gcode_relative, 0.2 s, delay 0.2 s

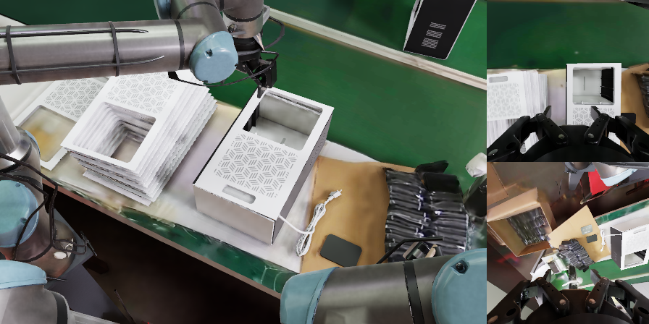R 372 -372 419, 47 -2 -88, 4 100 -1, 87. L 530 186 246, -1 1 -100, 31 -95 -1, 87. Camera 43 -306 1006, 39 39 -84, 71 -71 0

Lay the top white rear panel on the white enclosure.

T2 G91 G1 X0.0 Y0.0 Z0.0 A0.0 B0.0 C0.0 S87.6
